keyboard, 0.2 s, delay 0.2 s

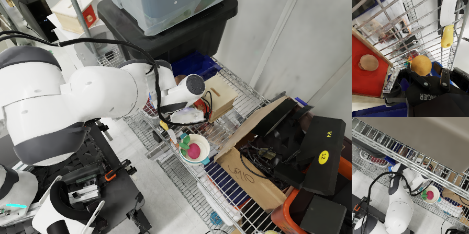R -15 825 550, -23 91 36, -95 -13 -27, 78. Camera 855, 0 86 51, 100 0 0

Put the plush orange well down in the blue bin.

> x40
